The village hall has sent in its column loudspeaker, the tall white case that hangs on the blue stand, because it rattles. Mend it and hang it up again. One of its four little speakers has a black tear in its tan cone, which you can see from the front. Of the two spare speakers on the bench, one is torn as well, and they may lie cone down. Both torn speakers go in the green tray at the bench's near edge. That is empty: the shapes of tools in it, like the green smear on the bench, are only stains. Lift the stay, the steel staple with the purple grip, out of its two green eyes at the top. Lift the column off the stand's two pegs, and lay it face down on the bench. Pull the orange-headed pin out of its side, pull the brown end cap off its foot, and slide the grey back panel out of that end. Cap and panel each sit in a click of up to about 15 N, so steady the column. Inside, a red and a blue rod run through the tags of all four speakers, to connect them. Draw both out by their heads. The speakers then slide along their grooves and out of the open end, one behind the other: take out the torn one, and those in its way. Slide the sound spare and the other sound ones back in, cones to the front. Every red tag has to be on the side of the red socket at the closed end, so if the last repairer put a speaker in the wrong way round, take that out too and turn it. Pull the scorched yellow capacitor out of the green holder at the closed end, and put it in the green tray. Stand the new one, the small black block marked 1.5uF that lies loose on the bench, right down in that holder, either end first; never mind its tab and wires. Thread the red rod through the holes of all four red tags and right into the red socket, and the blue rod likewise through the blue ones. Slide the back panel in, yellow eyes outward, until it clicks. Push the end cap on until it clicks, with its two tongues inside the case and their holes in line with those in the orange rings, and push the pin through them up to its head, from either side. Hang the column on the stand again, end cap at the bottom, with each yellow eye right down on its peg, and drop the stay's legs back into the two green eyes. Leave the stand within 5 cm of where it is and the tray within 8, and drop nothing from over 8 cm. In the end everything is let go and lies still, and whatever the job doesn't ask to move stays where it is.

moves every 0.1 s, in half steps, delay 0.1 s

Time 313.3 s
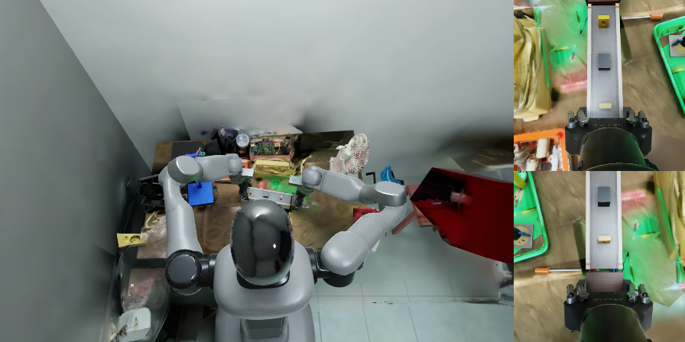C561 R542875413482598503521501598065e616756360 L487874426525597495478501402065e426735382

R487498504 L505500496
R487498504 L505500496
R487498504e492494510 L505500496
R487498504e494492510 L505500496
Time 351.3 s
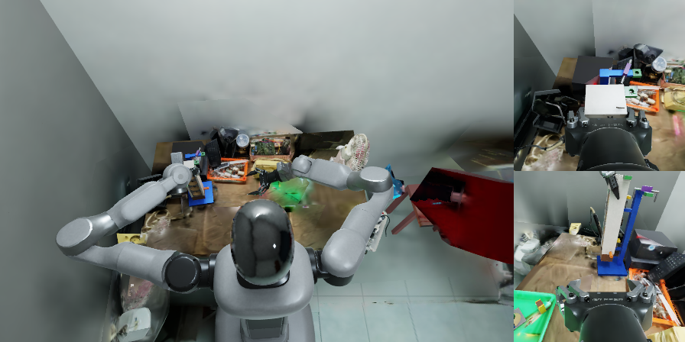C561 R480834419414550498492490599092e605749372 L420804425492583555599501514065e361728320

L502514501e501488504
L501512502e501488502
L500512500
L502508499
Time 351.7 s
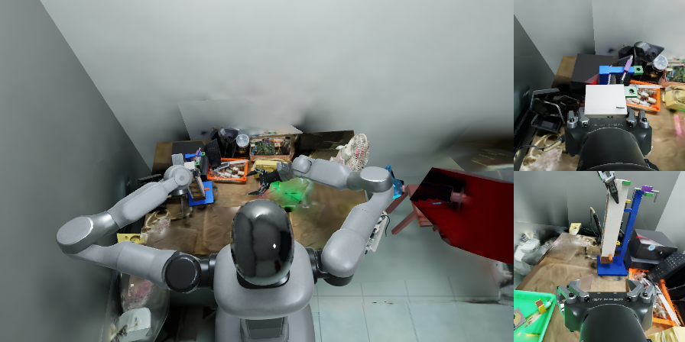C561 R480834419414550498492490599092e605749372 L420806425492583556599500514065e361727321

L502504499
hold
hold
L500508500
L500514500
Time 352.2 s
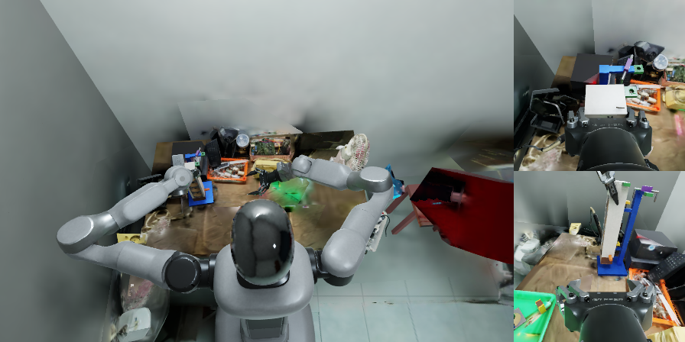C561 R480834419414550498492490599092e605749372 L420807425492583556599500514065e361727321

L500514500
L500512500
L500514500
L500514500500502500490
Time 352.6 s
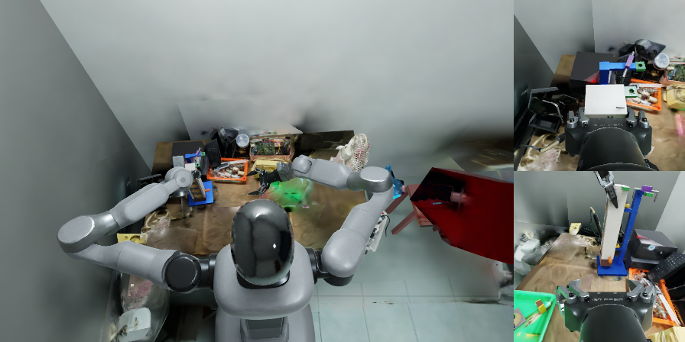C561 R480834419414550498492490599092e605749372 L420810425492583556599500514065e361727321

L500508500
hold
hold
hold
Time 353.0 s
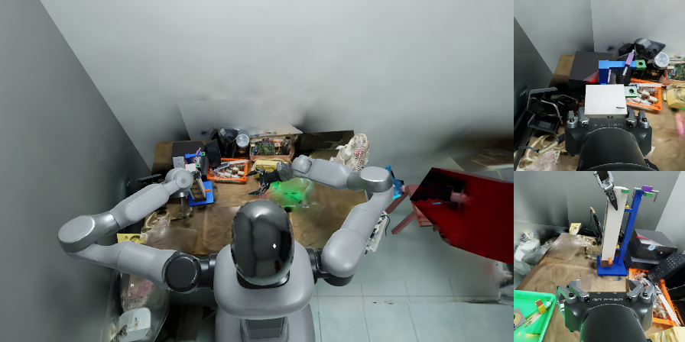C561 R480834419414550498492490599092e605749372 L420811425493583556599500513065e361728321

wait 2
L499502498500500500526
L499502498500500500526
L499502498500500500523
L501502498498500501508
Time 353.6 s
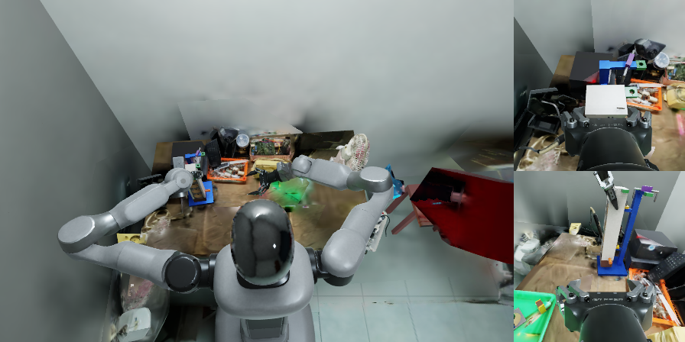C561 R480834419414550498492490599092e605749372 L420811425493582556599500513088e361728321

hold
hold
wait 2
L501480487
L503460474
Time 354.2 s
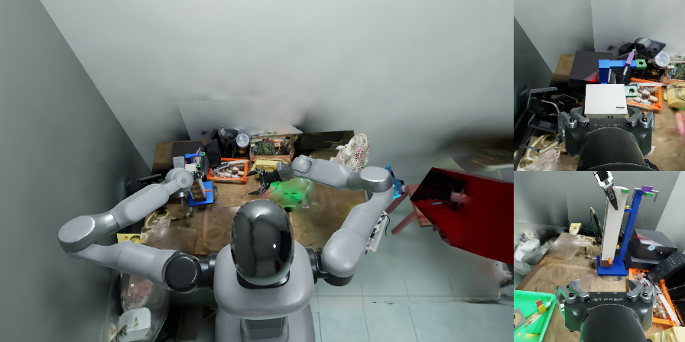C561 R480834419414550498492490599092e605749372 L420810424492583555599501513089e361727320

L509432458
L515418448
L519418478504510499500
L522426511504520499500
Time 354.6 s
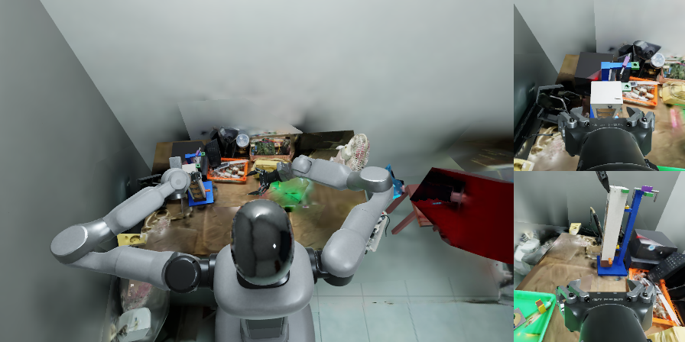C561 R480834419414550498492490599092e605749372 L422796416493583555599501511089e360726315

L518448543501526498500
L514464565501528498500
L505478557499520498500
L504486551499516498460e513434523
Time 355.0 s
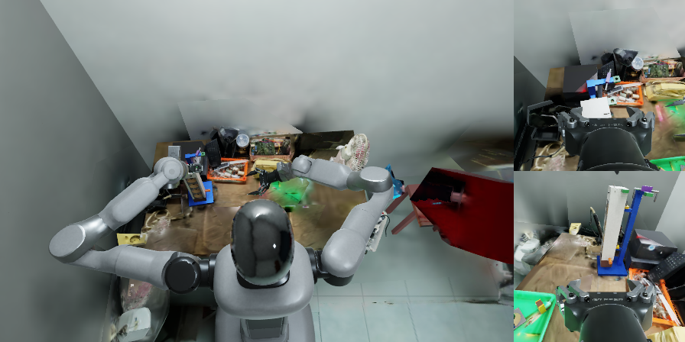C561 R480834419414550498492490599092e605749372 L426788426506583556600499492089e361722316

L502496545500516500460
L494500539501512502460
L496500532501510502474
L501500525500510500486
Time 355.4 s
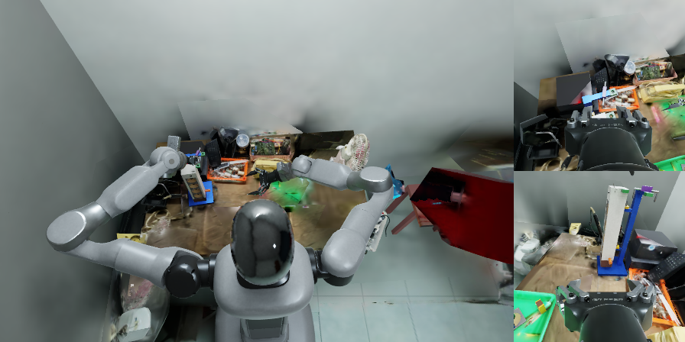C561 R480834419414550498492490599092e605749372 L428787433512583555598499481041e363711320

L500500521500508500494
L498500517500506500500
L500500516
L500502516500504500500e516462512
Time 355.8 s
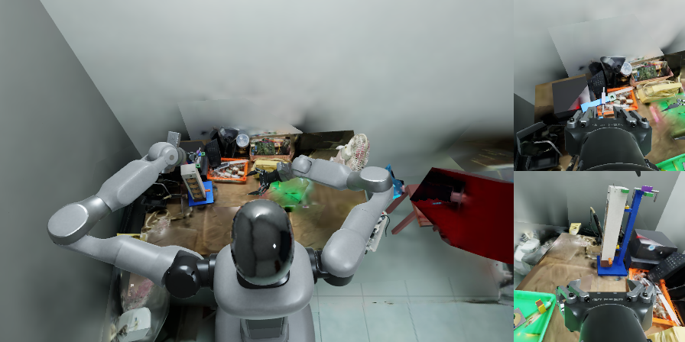C561 R480834419414550498492490599092e605749372 L428787437515583554597498476036e366706323

L502502516500506500500e518456514
L495500514500506500500
L496500509
L497500503e505488503
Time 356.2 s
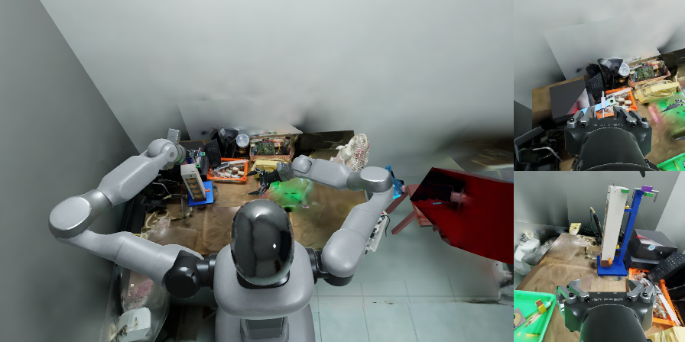C561 R480834419414550498492490599092e605749372 L429787439517582554596498473036e368701325

Le505488503
hold
hold
hold
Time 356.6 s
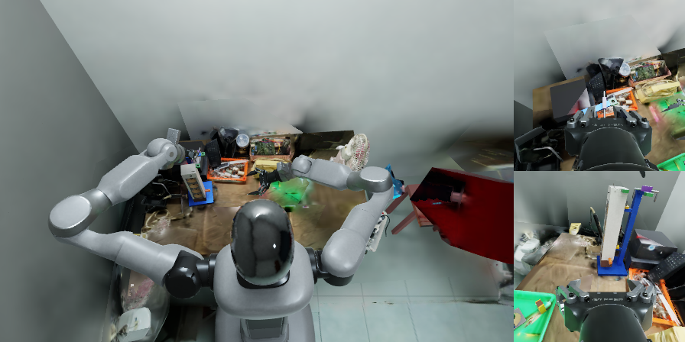C561 R480834419414550498492490599092e605749372 L428787439517583554596498472036e369699326

L504512507
L506522513
L506524513e526466526
L503512510e526456520
L496508507
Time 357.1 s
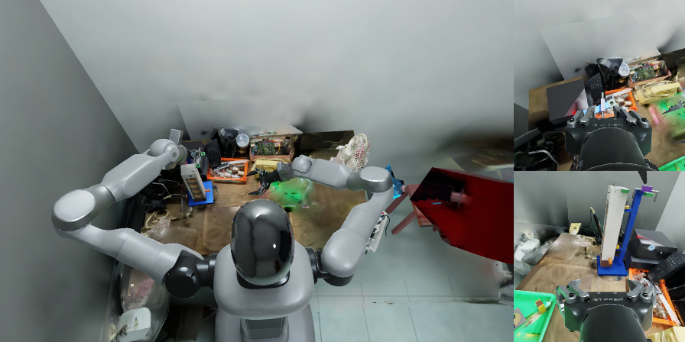C561 R480834419414550498492490599092e605749372 L430791441518583554596497472036e371696329

L496512509
L500514508e522474519
L502514508e526466520
L498512509
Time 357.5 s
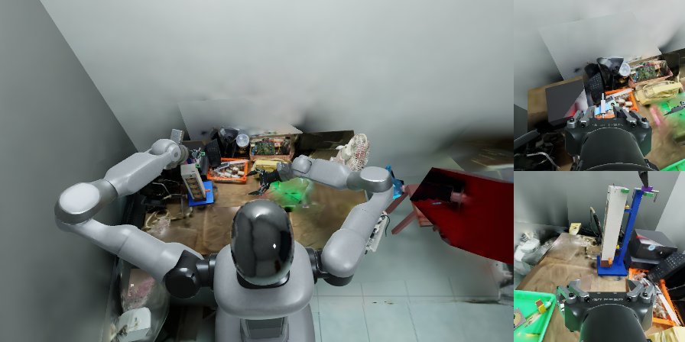C561 R480834419414550498492490599092e605749372 L431793443518583554596497472036e375692332

L498512507
L499506502
Le511486503
L500500500501500502464e509486504
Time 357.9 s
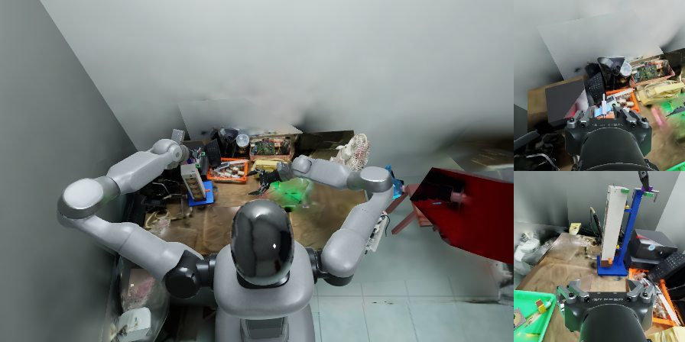C561 R480834419414550498492490599092e605749372 L431795444518583553596497472036e377690333

L496500501501500502464
L498500501500500500476
L499500498500500500493
L500500500500500500493
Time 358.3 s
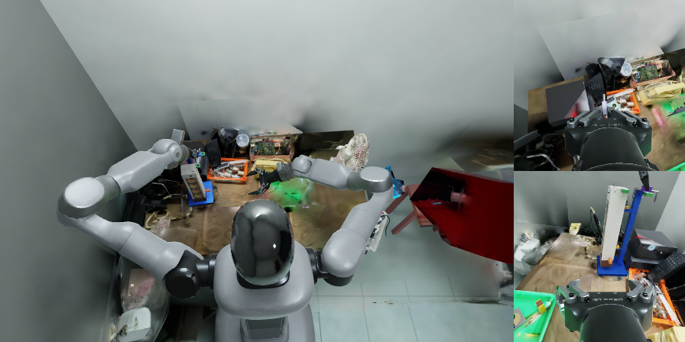C561 R480834419414550498492490599092e605749372 L430795444517583554596498473008e377689334

L500500500501500502493
hold
hold
hold
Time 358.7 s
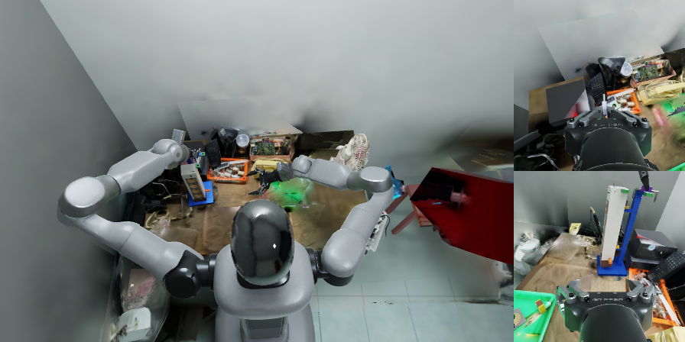C561 R480834419414550498492490599092e605749372 L430795444517583554596499473008e377688333

hold
L500482500
L500466500
L500458500
L502462499e522460490
L508476492e526454491
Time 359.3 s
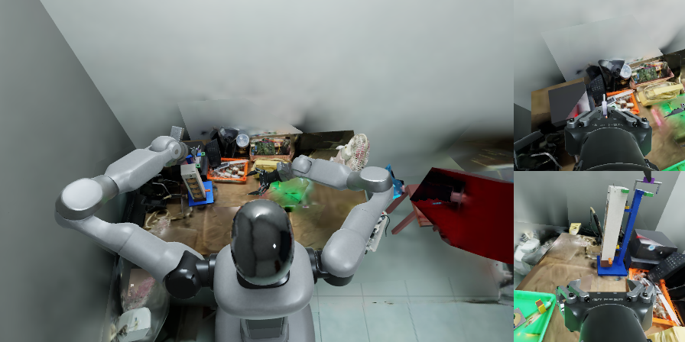C561 R480834419414550498492490599092e605749372 L430788444517583554596498473008e378685331

L507488481
L511500472
L511500478e514476492
L510502483501500502492e522472496
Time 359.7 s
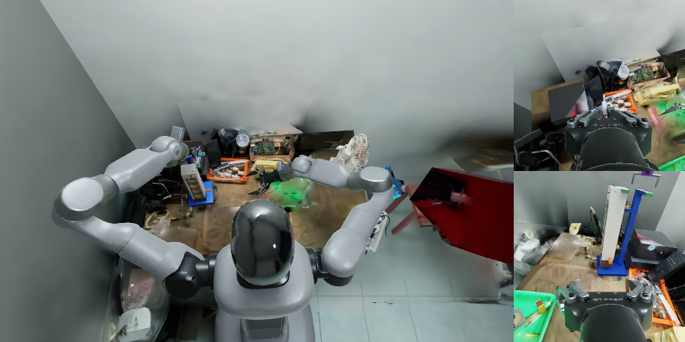C561 R480834419414550498492490599092e605749372 L432786440517582554596498473008e381680329

L506500484
L506502486
L506506490
L504510493e516484504
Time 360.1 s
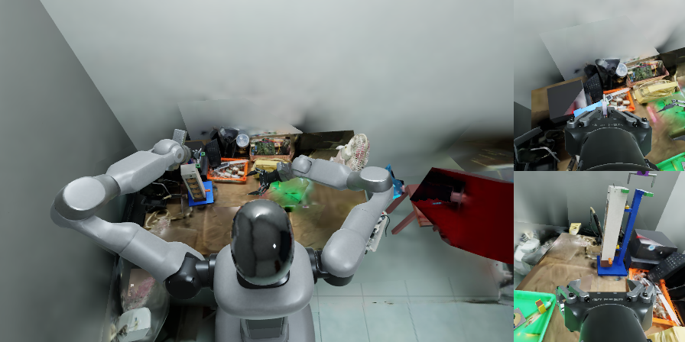C561 R480834419414550498492490599092e605749372 L433787438515583554596500473008e384676328

L502510493e520480505
L501504496
hold
hold
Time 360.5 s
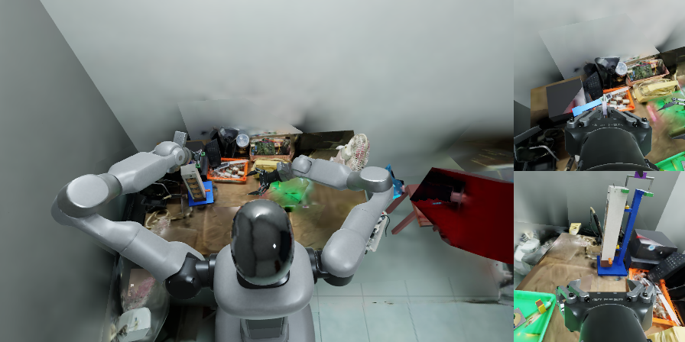C561 R480834419414550498492490599092e605749372 L434788437515583554596500473008e385675329

hold
L501504502
L502506501
L500512500
L501512502e511494511
L500514500e514492513
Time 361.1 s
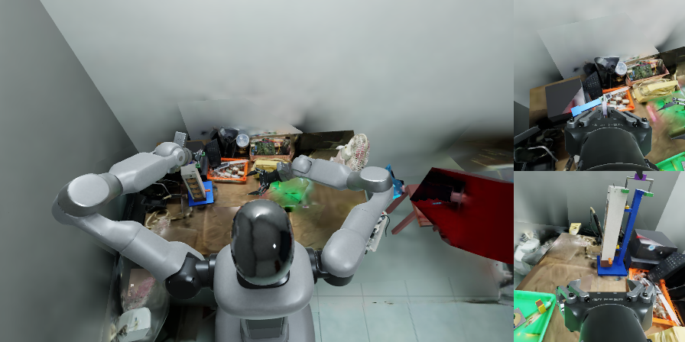C561 R480834419414550498492490599092e605749372 L434789437516582554596500473008e386675330

L498516499
L498512499
L499506498
hold
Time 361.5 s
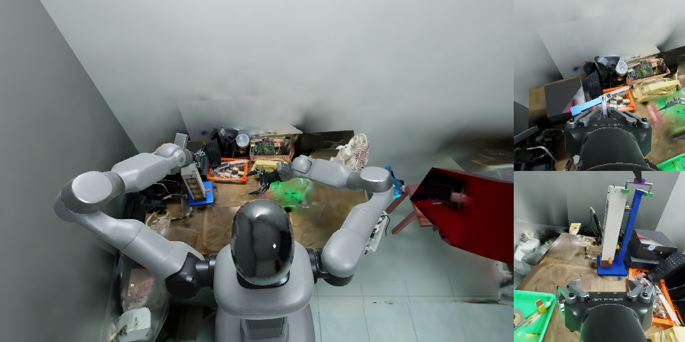C561 R480834419414550498492490599092e605749372 L434791437516582554596500473008e387674331

hold
L500508500
L500514500499500502492
L500514500
L500512500
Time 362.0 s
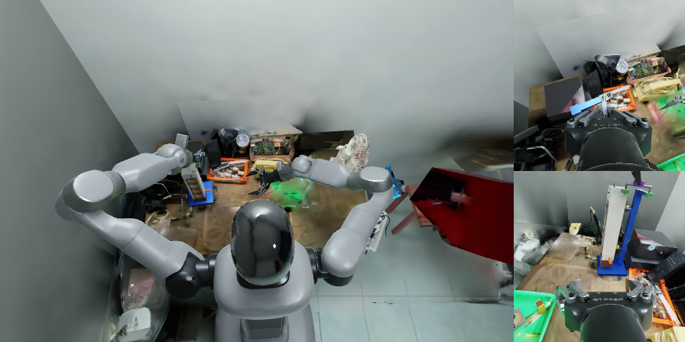C561 R480834419414550498492490599092e605749372 L434793437515583554596501473009e387674332

L500514500
L500512500
L500506500
hold
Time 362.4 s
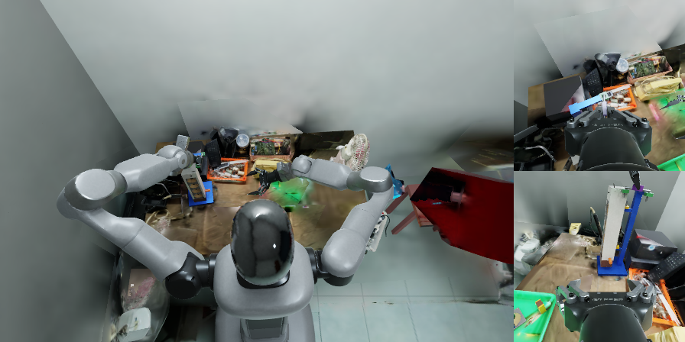C561 R480834419414550498492490599092e605749372 L434795437515583554596500473009e388675334

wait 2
L500500500498500501522
L500500500498500501522
L500500500500500500519
L500500500500500500506
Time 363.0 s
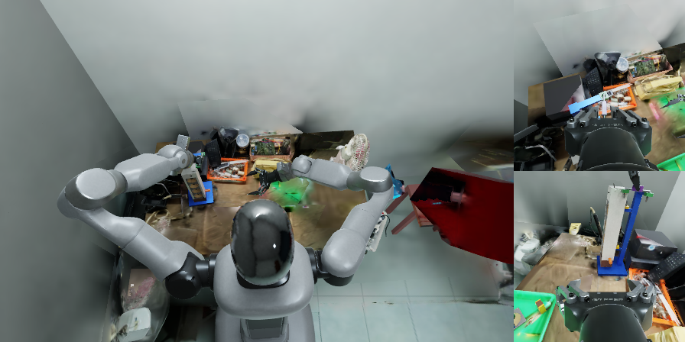C561 R480834419414550498492490599092e605749372 L434795437514583553596501473028e388675334

hold
hold
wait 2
L497484490
L494468479
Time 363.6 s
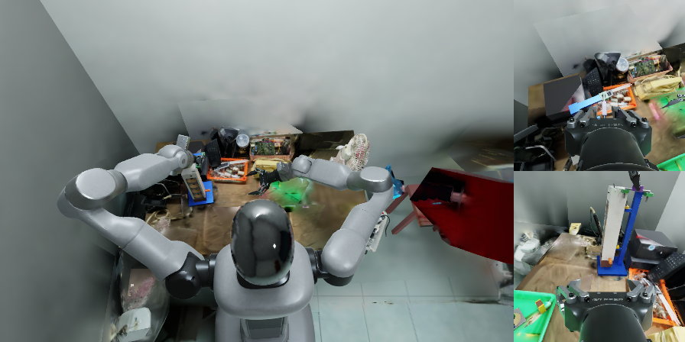C561 R480834419414550498492490599092e605749372 L434794436514583553596501473029e388674332

L494444479501500498540
L497432480499500498540
L498436492500500500530
L499448498501500502512
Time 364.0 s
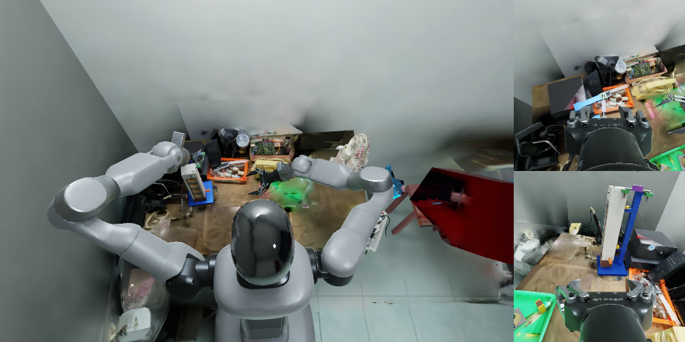C561 R480834419414550498492490599092e605749372 L433782433515583553596500473067e387671324

L498474501e518478489
L499488504e515484496
L496500501
hold
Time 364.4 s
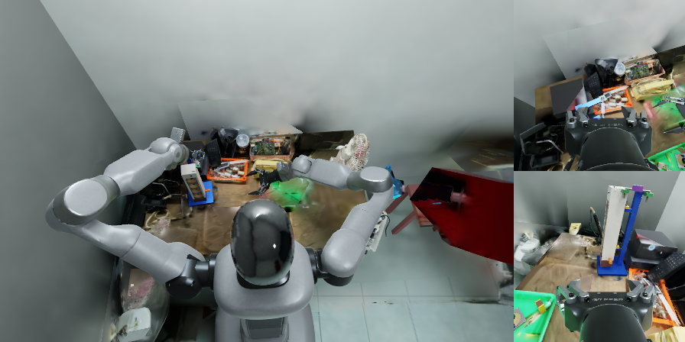C561 R480834419414550498492490599092e605749372 L433779433514584553596501472070e389668322

hold
hold
hold
hold
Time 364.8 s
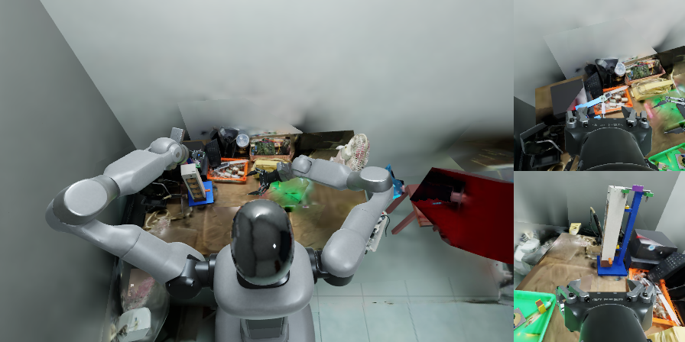C561 R480834419414550498492490599092e605749372 L433779433514584553596501473070e389668322

hold
hold
hold
hold
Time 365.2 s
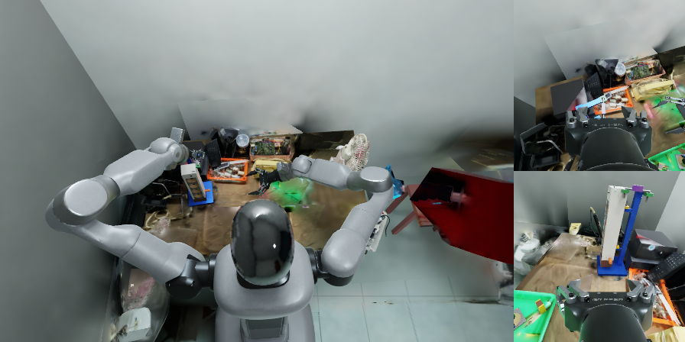C561 R480834419414550498492490599092e605749372 L433779433514583553596501473070e389668322

hold
hold
hold
hold
